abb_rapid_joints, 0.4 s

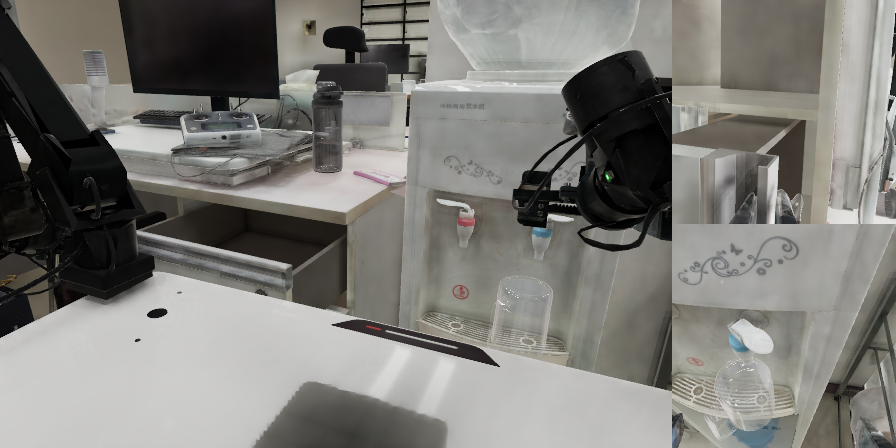R joints 52 64 13 15 39 24, 249 -164 72, 87 9 -48, 11 -99 1, 87. L joints 84 136 28 78 67 -59, 185 588 -28, 94 24 -25, 25 2 97, 8. Camera -304 -110 230, 86 40 -33, 42 -91 0
T_ROB_R: MoveAbsJ [51.8,63.8,12.6,15.0,39.4,24.5], vmax, fine, tool0;
T_ROB_R: g_MoveTo 87.4;
T_ROB_L: MoveAbsJ [83.6,136.3,28.3,78.2,67.5,-59.5], vmax, fine, tool0;
T_ROB_L: g_MoveTo 8.2;

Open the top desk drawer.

T_ROB_R: g_MoveTo 87.5;
T_ROB_L: MoveAbsJ [91.2,134.1,24.0,75.9,69.3,-53.1], vmax, fine, tool0;
T_ROB_L: g_MoveTo 0.0;
